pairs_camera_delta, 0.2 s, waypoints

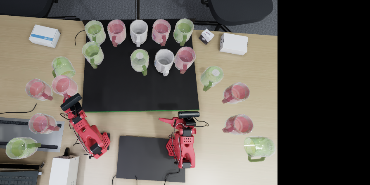R 184 124 865, 0 -18 98, 98 19 3, 116. L -332 30 821, -54 -53 65, 79 -60 16, 12. Camera 919, 0 -25 -97

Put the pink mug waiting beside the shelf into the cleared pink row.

L: position x=-1 y=-1 z=-4 rotation rx=+0.3 ry=-0.2 rz=+0.0 grip=-12
